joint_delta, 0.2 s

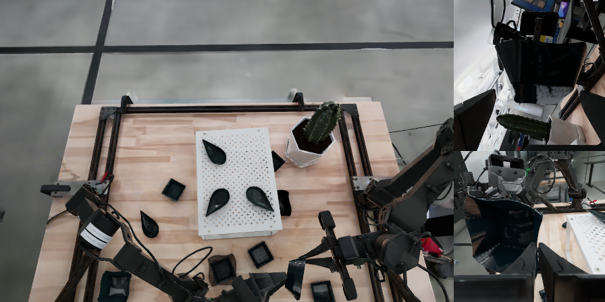R joints 49 62 34 11 39 17, -184 -158 245, -16 97 -21, 98 14 -12, 1. L joints -35 135 95 53 -58 89, -223 -103 244, 39 -91 12, -17 -20 -97, 79. Camera -191 22 914, 39 -1 -92, -2 -100 0

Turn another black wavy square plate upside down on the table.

R500500500500500500499 L507508514493506497501
